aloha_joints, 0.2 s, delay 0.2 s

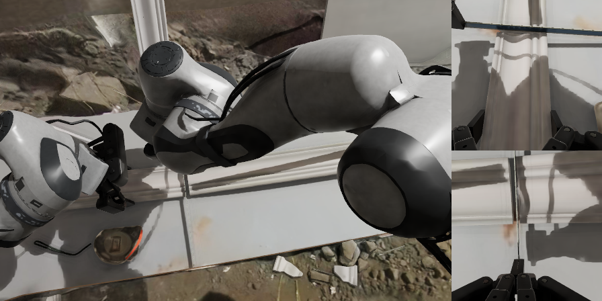R joints 12 38 20 -103 -28 143 -128, 591 25 52, 13 0 -99, 7 100 0, 2. L joints 29 28 -39 -135 -22 161 106, 505 152 32, 2 -42 -91, -100 2 -3, 78. Camera 72 19 963, 46 -9 -88, -19 -98 0
[0.509, 0.491, -0.677, -2.362, -0.390, 2.803, 1.852, 0.88, 0.211, 0.670, 0.344, -1.800, -0.485, 2.501, -2.230, 0.02]

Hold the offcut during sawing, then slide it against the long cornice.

[0.506, 0.495, -0.679, -2.360, -0.387, 2.808, 1.856, 0.43, 0.157, 0.600, 0.387, -1.860, -0.442, 2.468, -2.298, 0.01]
